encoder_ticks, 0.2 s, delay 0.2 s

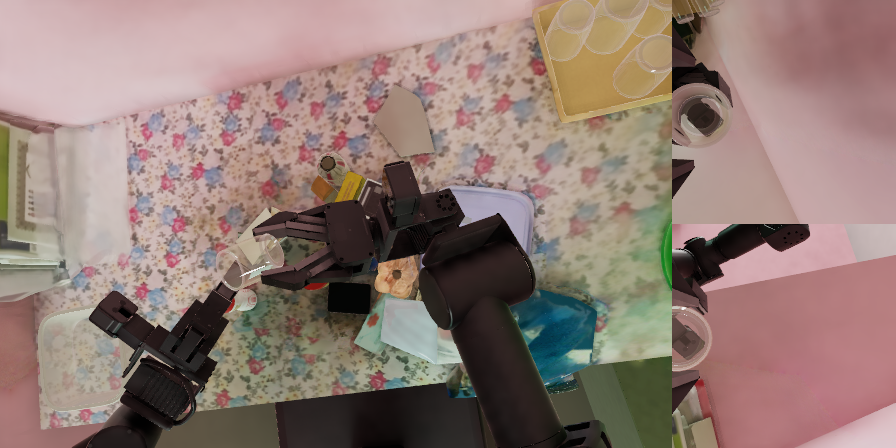R joints 6 -19 10 -100 -39 12 82, 320 -58 323, -6 94 34, 95 15 -26, 48. L joints 7 44 -58 -116 89 -22 -30, 293 0 305, 58 -74 34, -48 3 88, 69. Camera 259 -257 870, 15 20 -97, -14 -97 -22
2117,1833,2158,907,1599,2184,2985,48,2123,2546,1392,725,3057,1803,1703,69

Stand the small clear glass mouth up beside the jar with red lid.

2117,1833,2158,907,1599,2184,2985,36,2101,2523,1391,730,3053,1814,1726,70
